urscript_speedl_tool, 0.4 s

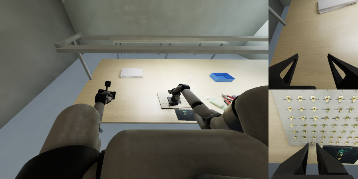R 348 641 419, -1 100 5, 100 1 2, 22. L -228 536 470, -12 66 74, 97 22 -3, 89. Base. Camera 680, 0 72 70, 100 -1 0

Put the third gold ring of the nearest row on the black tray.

speedl(in_tool([-0.002, -0.003, 0.021, -0.02, -0.11, -0.02]), a=5) # right
rq_move(191) # right
speedl(in_tool([0.000, 0.000, 0.000, 0.00, 0.00, 0.00]), a=5) # left
rq_move(2) # left
set_base([0.000, 0.000, 0.000])
